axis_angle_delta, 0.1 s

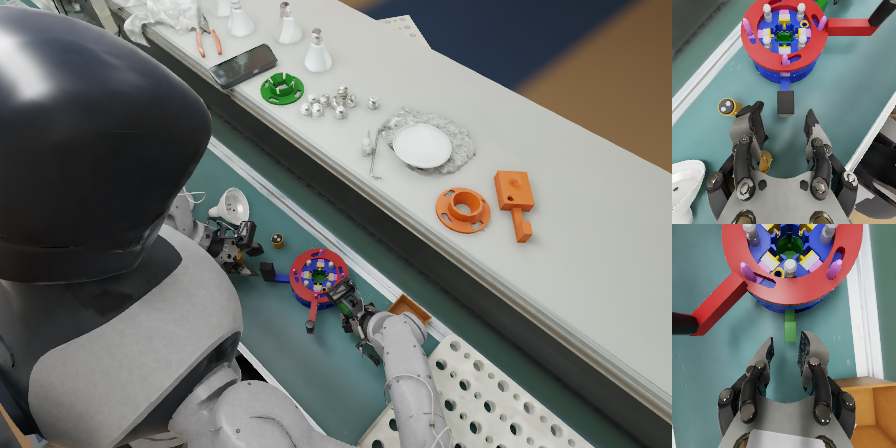R 338 -127 52, 8 64 -76, 99 -13 -1, 34. L 258 137 96, 46 -62 -64, -80 -60 0, 51. Camera 64 -334 1065, 38 35 -85, 68 -74 0

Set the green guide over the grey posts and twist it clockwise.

right position: 0.1 -0.9 1.0; rotation: -0.21 -0.86 -0.47 0.4; gripper: 3.4
left position: 1.0 2.8 3.3; rotation: 0.30 0.55 0.78 4.6; gripper: 7.9
